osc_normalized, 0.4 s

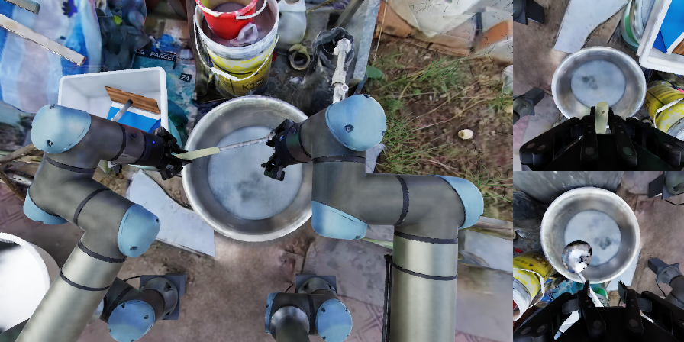R 468 -104 618, 10 35 -93, -97 24 -1, 56. L 473 126 575, 10 -35 -93, 96 27 0, 25. Camera 314 -74 1202, 19 0 -98, 0 -100 0

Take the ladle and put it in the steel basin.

[0.084, 0.224, 0.005, -0.015, 0.021, 0.290, -0.26, 0.055, -0.412, -0.066, 0.004, 0.003, -0.327, 1.00]
